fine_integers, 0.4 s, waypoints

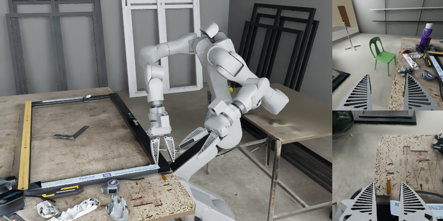R 153 334 91, -7 40 -91, 99 16 -1, 67. L 100 584 258, 81 36 -47, 41 -91 0, 94. Base. Camera 397 1692 832, -17 -92 -34, -98 18 0
15267,33416,9092,-18105,-21277,-3789,6684,9969,58386,25835,-24702,-5210,-14798,9352,0,0,0

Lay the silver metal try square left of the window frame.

22698,35210,7905,-19726,-18063,-6019,6944,9965,58389,25845,-24683,-5205,-14794,9421,0,0,0
